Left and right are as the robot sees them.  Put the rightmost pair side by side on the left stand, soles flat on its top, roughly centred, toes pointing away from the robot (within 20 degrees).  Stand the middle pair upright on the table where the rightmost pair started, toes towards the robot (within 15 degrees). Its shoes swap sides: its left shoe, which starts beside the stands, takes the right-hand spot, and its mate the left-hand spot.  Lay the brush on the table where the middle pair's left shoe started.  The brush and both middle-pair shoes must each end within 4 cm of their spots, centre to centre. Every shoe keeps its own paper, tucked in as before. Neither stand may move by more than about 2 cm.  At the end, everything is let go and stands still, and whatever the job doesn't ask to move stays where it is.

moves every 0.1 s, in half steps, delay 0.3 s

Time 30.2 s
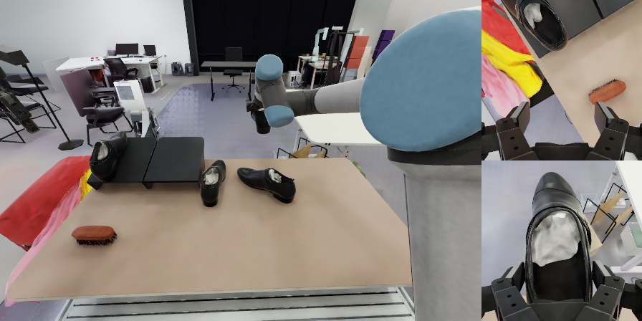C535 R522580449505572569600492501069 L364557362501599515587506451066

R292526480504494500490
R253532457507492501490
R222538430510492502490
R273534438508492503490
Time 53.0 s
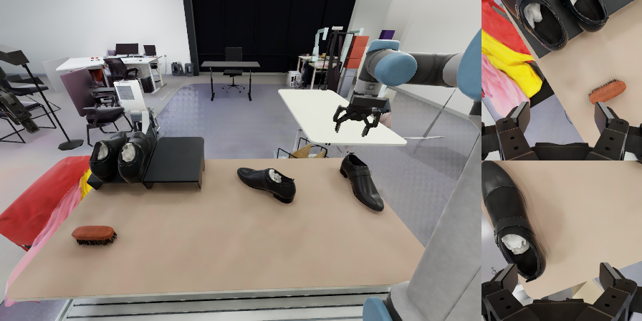C535 R607588415500600500406500534085 L364557362501599515587506451066

R456522497500534500500
R448524494500540500500
R441526493500546500500
R435528490500552500500
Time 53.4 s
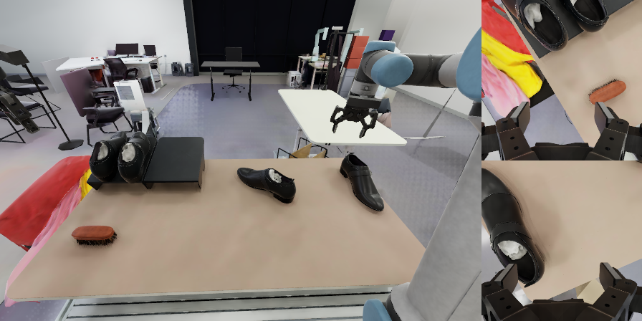C535 R604589414500600500409500541085 L364557362501599515587506451066

R429530488500556500500
R423532484500560500500
R420534482500564500500
R416534479500568500500
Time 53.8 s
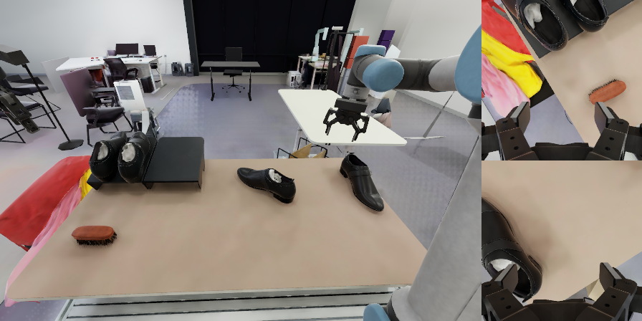C535 R597592413500600500418500557085 L364557362501599515587506451066

R412534476500570500500
R412534475500572500500
R410536471500574500500
R409536469500576500500
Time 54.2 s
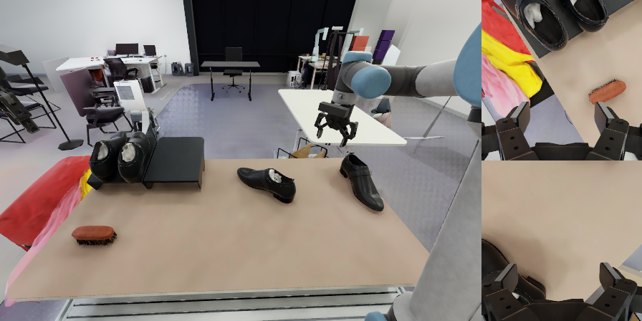C535 R588596411500600500435500576085 L364557362501599515587506451066

R408536467500578500500
R409536465500578500500
R410536462500578500500
R411536459500576500500
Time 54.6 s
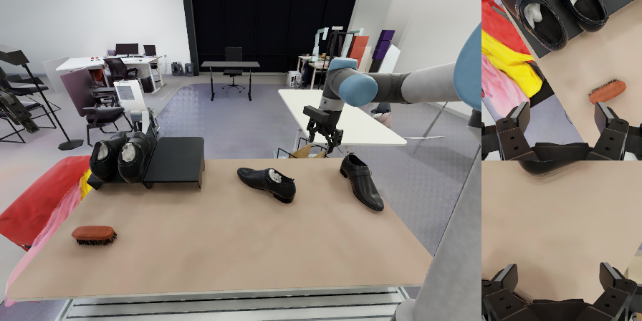C535 R577600408500600500461500592085 L364557362501599515587506451066

R413534458500574500500
R414534458500574500500
R419532458500572500500
R423532458500570500500
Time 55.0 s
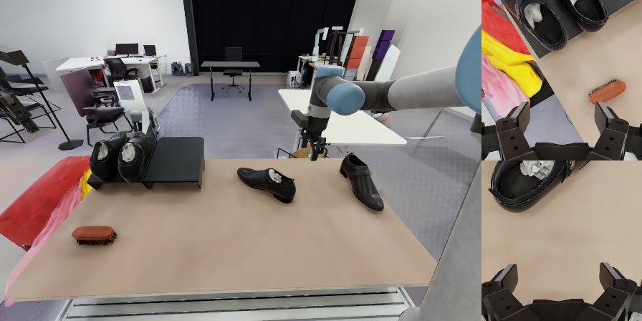C535 R566605403500600499493501600085 L364557362501599515587506451066

R428530458502566499500
R432528458502562499500
R438526459502558499500
R443524461500554500500
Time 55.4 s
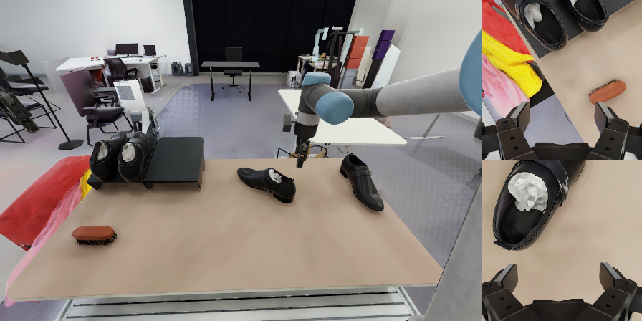C535 R556609398500600499523501597085 L364557362501599515587506451066

R449522465500550500500
R455520467500544500500
R462516472500540500500
R466514477500532500500
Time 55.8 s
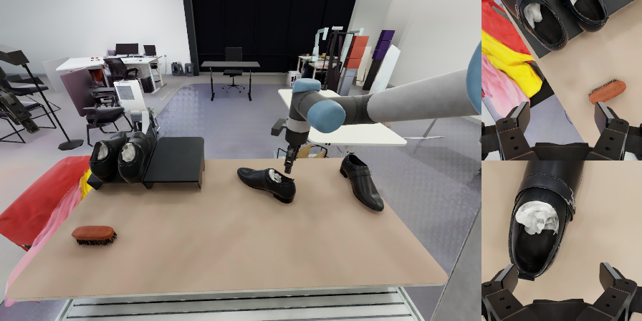C535 R549612393500600500546500589085 L364557362501599515587506451066

R473510482500526500500
R480508487500518500500
R489504492500512500500
R494504496500506500500
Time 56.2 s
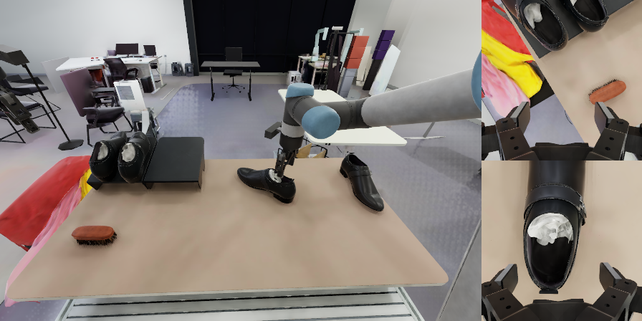C535 R544614390500600500560500580085 L364557362501599515587506451066

R496502497
hold
hold
hold
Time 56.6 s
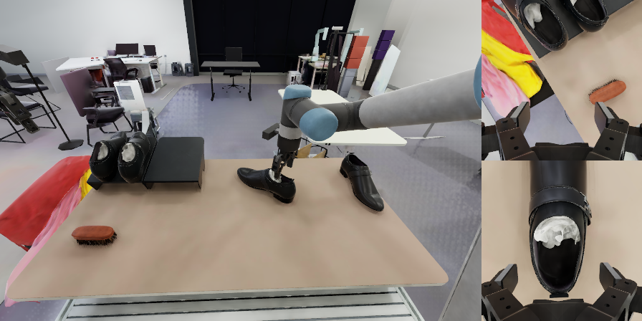C535 R542615388500600499565500576085 L364557362501599515587506451066

hold
R500512500
R500524500
R500536500
R500546500
R500550500500502500500
R500554500
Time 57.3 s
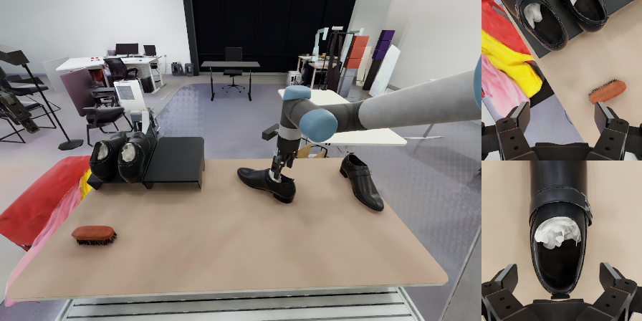C535 R542616388500600500565500576085 L364557362501599515587506451066

R500554500
R500556500
R500556500
R500556500
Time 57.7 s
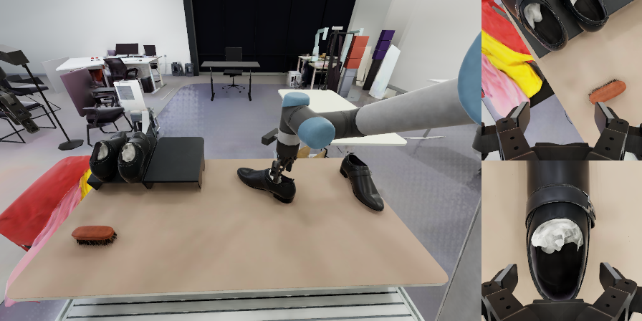C535 R542621388500600500566500576085 L364557362501599515587506451066

R499550498
R499546498
R499532498498500501460
R499518498498500501460
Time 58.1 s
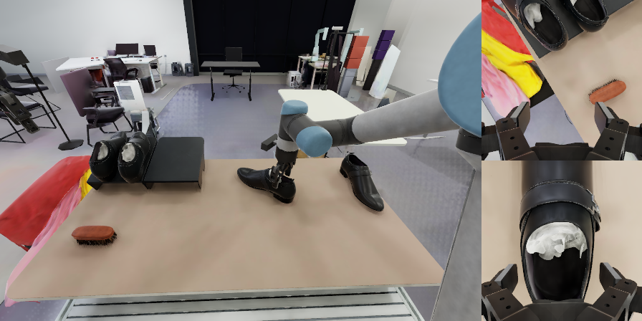C535 R542627389500600501566500575085 L364557362501599515587506451066

R502506499498500501460
R502498499
R502494499499500498460
R502488499499500498460
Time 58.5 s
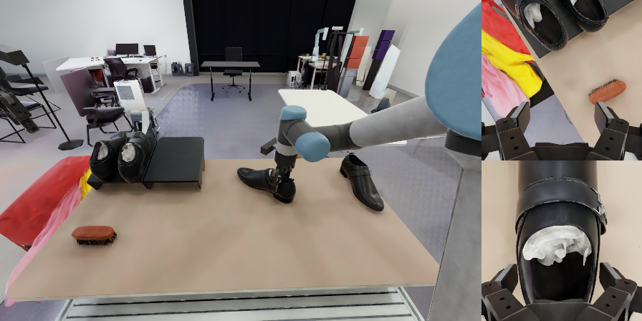C535 R541630388500600500566500575080 L364557362501599515587506451066

R502482499499500498460
R501474502
R518444505500486500490
R535414507500470500490
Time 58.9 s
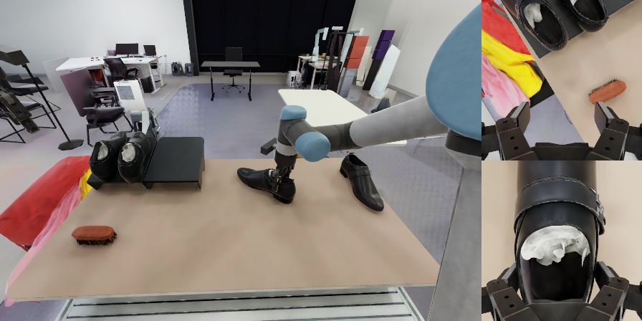C535 R541630388500600500566500575075 L364557362501599515587506451066

R542416508500466500490
R545426509500468500490
R535448507500478500490
R523466506500486500490
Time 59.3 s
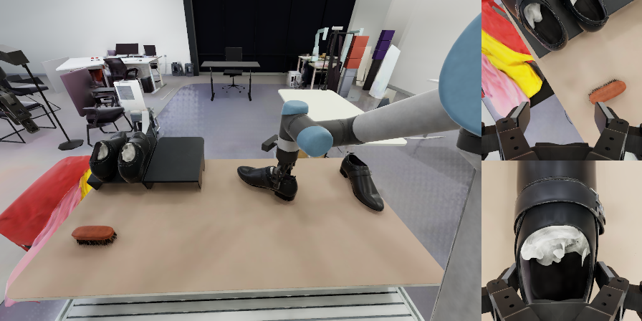C535 R543625388500600500562500578075 L364557362501599515587506451066

R513480505500492500490
R507488505
R504492504
R503492505
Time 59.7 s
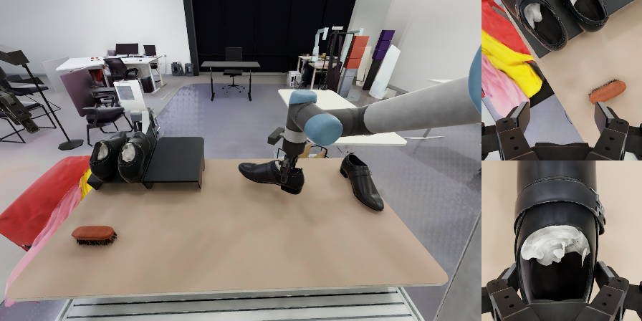C535 R547618389500600499554501584075 L364557362501599515587506451066

R502494504
R502496504
hold
hold
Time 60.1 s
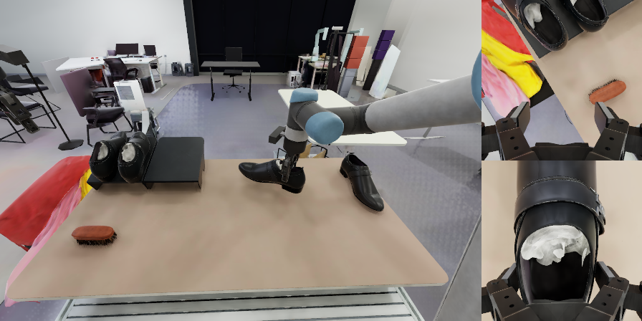C535 R548617389500600499552501585075 L364557362501599515587506451066

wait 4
R502502499500496500490
R504502500500492500490
R507504501500484500490
R512504501500476500490
R515506499500470500490
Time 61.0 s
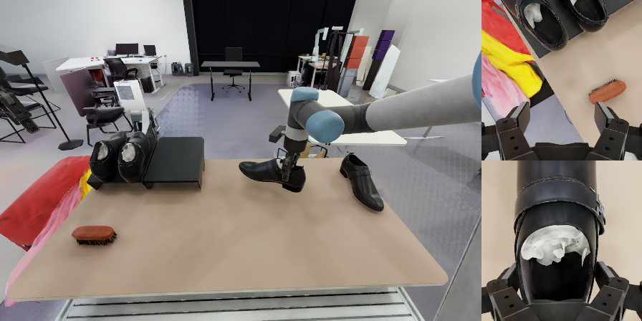C535 R548617389500600500552500585075 L364557362501599515587506451066

R518506500500462500490
R522508500500456500490
R525508501500450500490
R528508502500444500490
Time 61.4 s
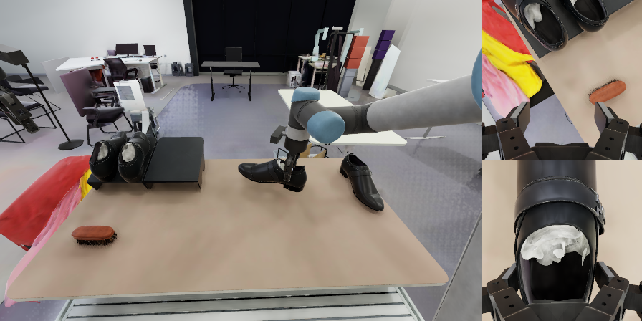C535 R549617390500600500544500590075 L364557362501599515587506451066

R530508501500438500490
R532510502500434500490
R534510501500430500490
R535510503500426500490
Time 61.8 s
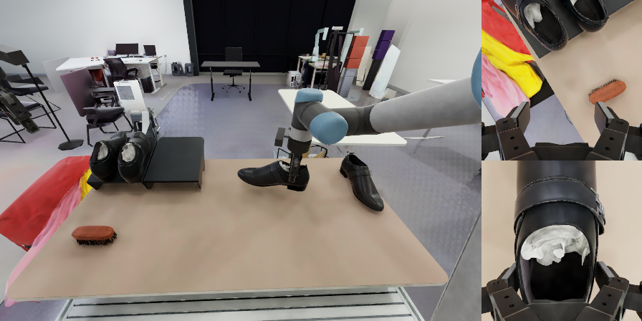C535 R552618390500600500525500597075 L364557362501599515587506451066

R537512502500422500490
R538512501500420500490
R538512501500418500490
R540512500500416500490
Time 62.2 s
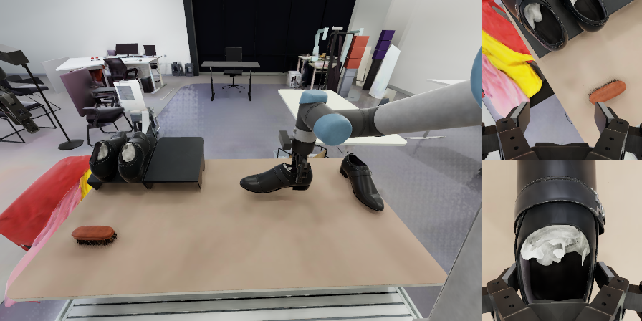C535 R556619390500600500497500600075 L364557362501599515587506451066

R539512498500416500490
R539512498500416500490
R539512498500416500490
R539512498500416500490
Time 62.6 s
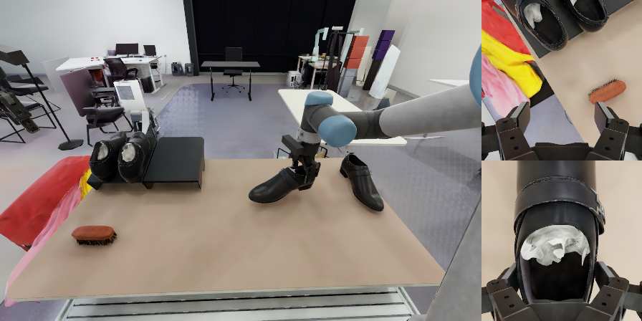C535 R560620391500600500464500593075 L364557362501599515587506451066

R539512498500418500490
R537512497500418500490
R537510497500422500490
R534510497500424500490
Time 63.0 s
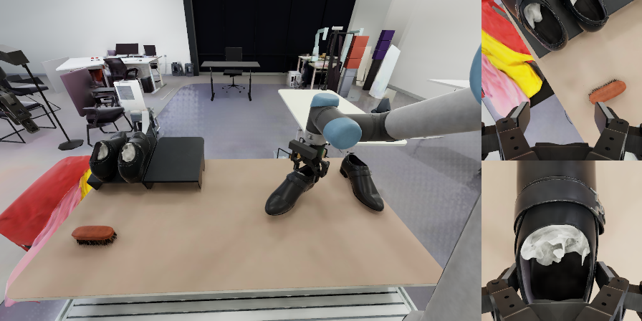C535 R565621391500600500434500575075 L364557362501599515587506451066

R534510497500428500490
R531510496500430500490
R530510497500436500490
R527508496500440500490
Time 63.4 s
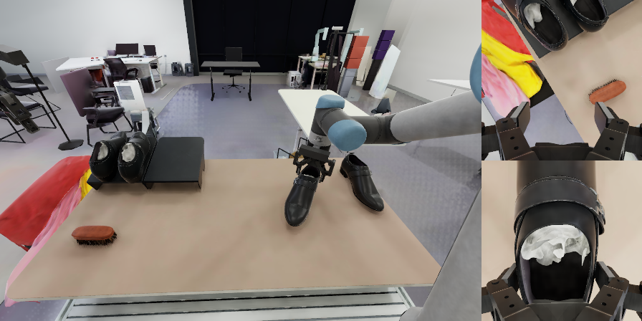C535 R569623391500600500413500549075 L364557362501599515587506451066

R525508497500446500490
R522508496500452500490
R519506497500458500490
R516506497500464500490
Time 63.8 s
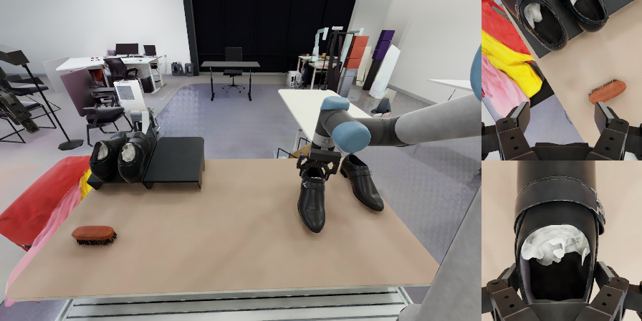C535 R572624390500600500403500526075 L364557362501599515587506451066

R513504498500472500490
R510504497500480500490
R505502497500488500490
R504502498500492500490
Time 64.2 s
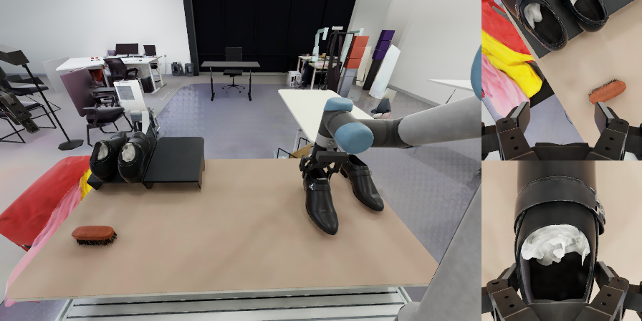C535 R575624390500600500400500505075 L364557362501599515587506451066

hold
hold
hold
hold
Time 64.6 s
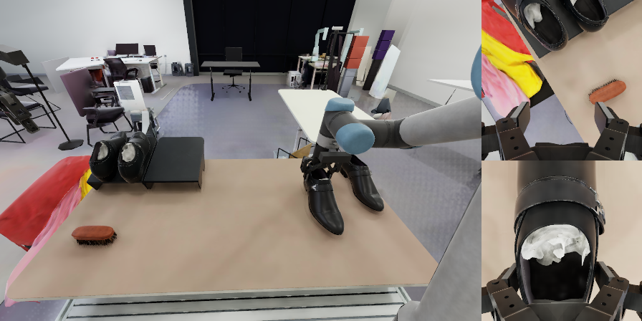C535 R576624390500600500400500498075 L364557362501599515587506451066

hold
hold
hold
R500512500
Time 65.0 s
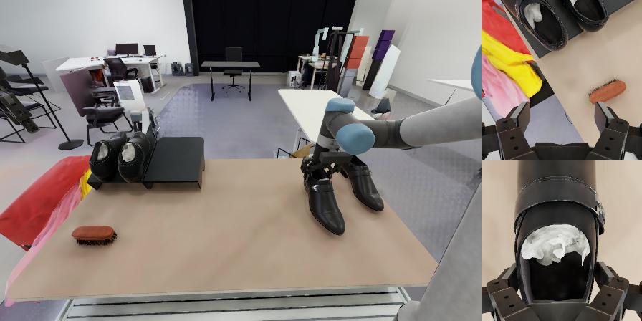C535 R576625390500600500400500497075 L364557362501599515587506451066

R500524500
R500536500
R499538498
R499534498
R499526498498500501514
R499518498498500501510
R499514498498500501510
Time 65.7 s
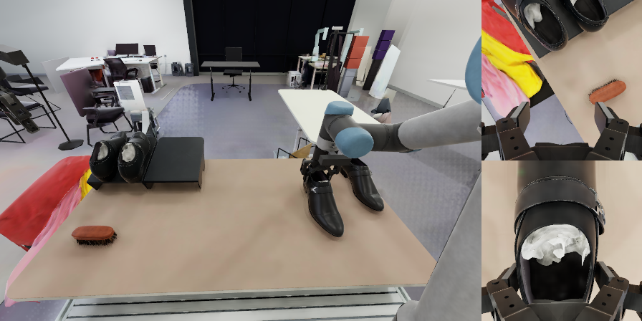C535 R576627390500600501400500497075 L364557362501599515587506451066

R500510500498500501510
R500488500497500499509
R500468500
R500426500
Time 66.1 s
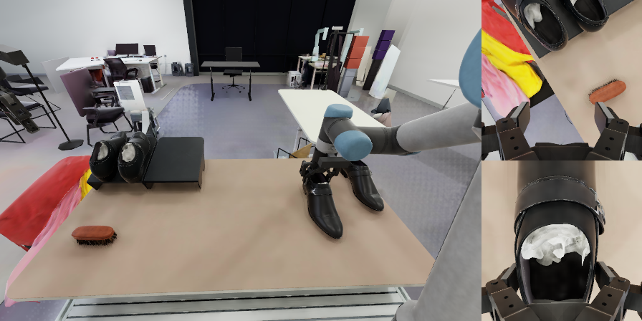C535 R576629390500600501400500497081 L364557362501599515587506451066

R500390500
R498360501
R498342501
R498364501
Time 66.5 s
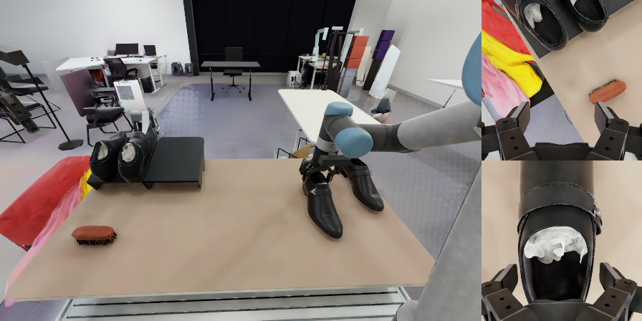C535 R576626390500600499400500497085 L364557362501599515587506451066

R499388498
R499426498
R499452498
R498472501
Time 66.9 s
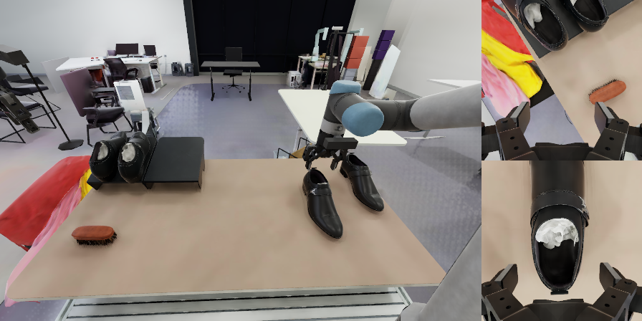C535 R576610390500600499400500497085 L364557362501599515587506451066

R498482501
R498488501
R498490501
R500492500
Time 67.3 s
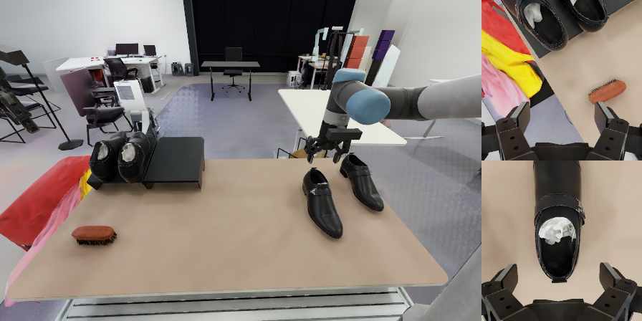C535 R576604390500600499400500497085 L364557362501599515587506451066

R500494500
hold
hold
hold
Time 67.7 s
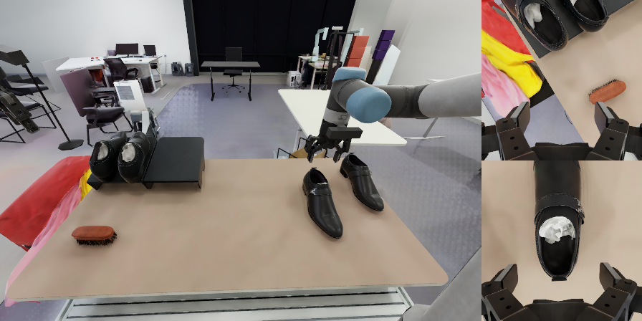C535 R576603390500600499400500497085 L364557362501599515587506451066

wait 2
L503510501498504501500
L514540502497514504500
L530584503496532504500
L549636500492552506500
L567686491490572507500
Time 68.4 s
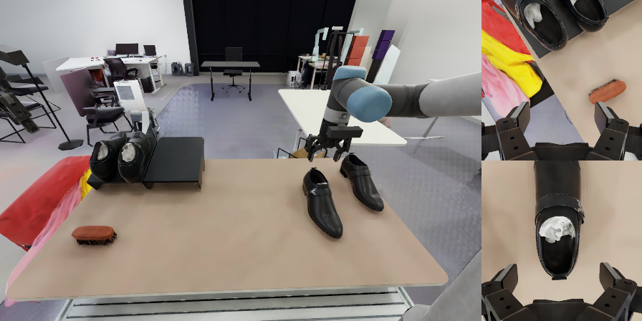C535 R576602390500600500400500497085 L364557362501599515587506451066

L581728474488590508500
L588754452487602509500
L569702455490582507500
L568706435490586507500
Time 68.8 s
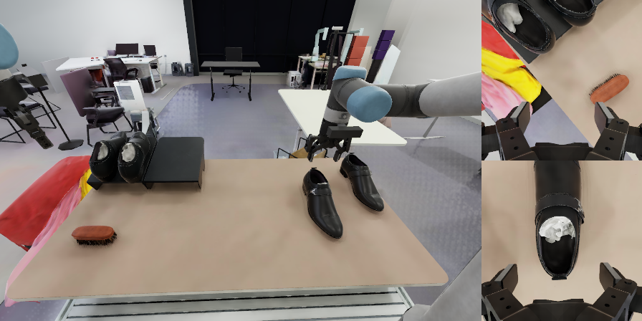C535 R576602390500600500400500497085 L369571362501599512576507436066

L564702417490588507500
L560704399487592506500
L553694391487590506500
L542666395489578505500
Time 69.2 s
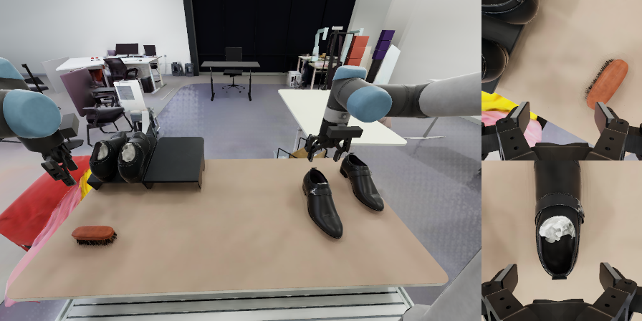C535 R576602390500600500400500497085 L378597357502600507547505412066

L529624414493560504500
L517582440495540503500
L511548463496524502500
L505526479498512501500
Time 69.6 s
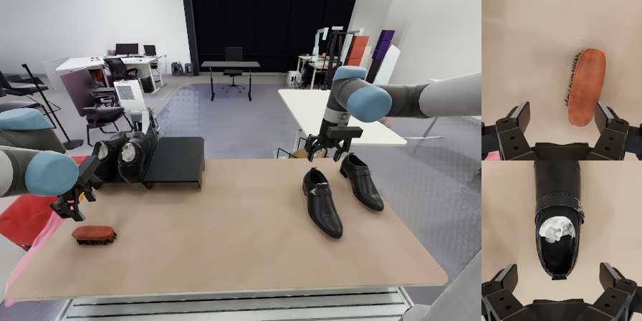C535 R576602390500600500400500497085 L384620345501600502513502401066

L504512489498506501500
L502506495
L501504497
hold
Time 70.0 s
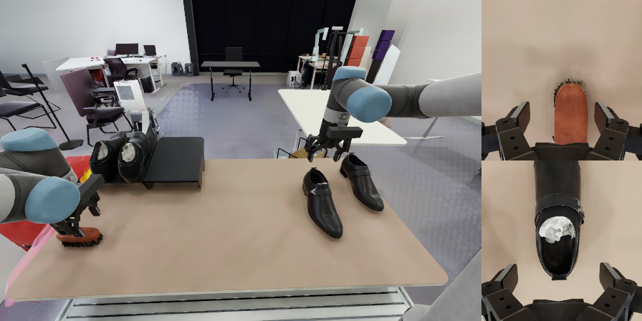C535 R576603390500600499400500497085 L386628339500600500500500400066

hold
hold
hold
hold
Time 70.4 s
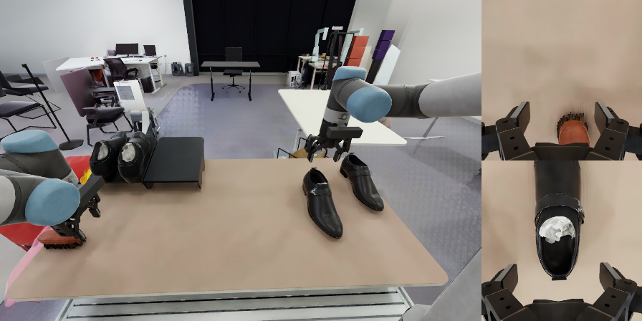C535 R576603390500600499400500497085 L386628339500600500499500400066

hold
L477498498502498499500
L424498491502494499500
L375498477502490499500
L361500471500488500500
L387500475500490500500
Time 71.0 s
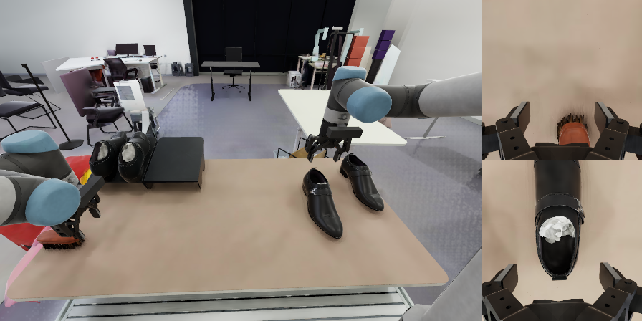C535 R576603390500600499400500497085 L385628339500600500499500400066

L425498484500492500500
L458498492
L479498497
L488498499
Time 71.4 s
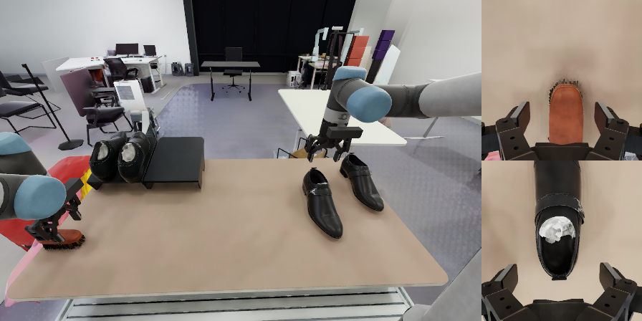C535 R576603390500600499400500497085 L373628336500600500502500400066

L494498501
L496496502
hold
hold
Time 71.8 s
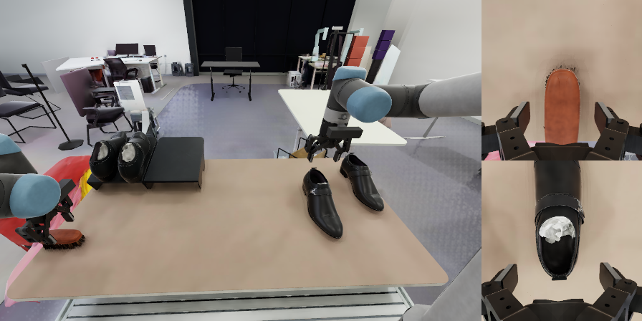C535 R576603390500600499400500497085 L368629335500600499504500400066

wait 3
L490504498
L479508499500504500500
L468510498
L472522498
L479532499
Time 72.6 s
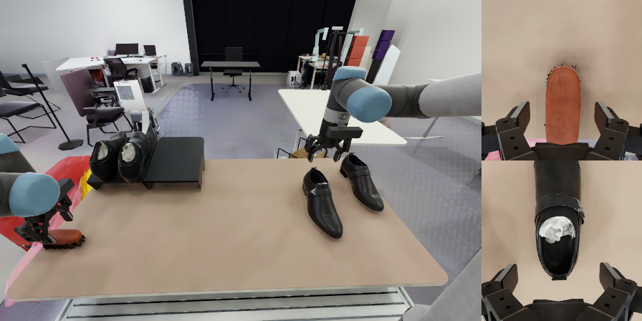C535 R576603390500600499400500497085 L367628335500600500505500400066

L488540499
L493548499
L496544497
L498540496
